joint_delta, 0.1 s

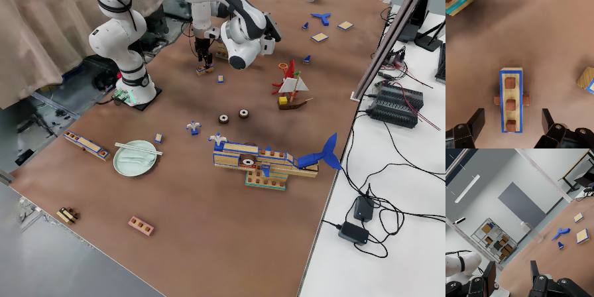R joints -6 19 29 -125 102 110 -100, 487 -75 315, -1 100 1, 71 1 -71, 48. L joints -80 52 5 -73 -7 124 -133, 182 -199 58, -3 -1 -100, 88 -48 -2, 74. Camera 838 -1160 901, -28 50 -82, 88 48 -1

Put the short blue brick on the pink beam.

R500500500500500500500501 L499438506442502496500501
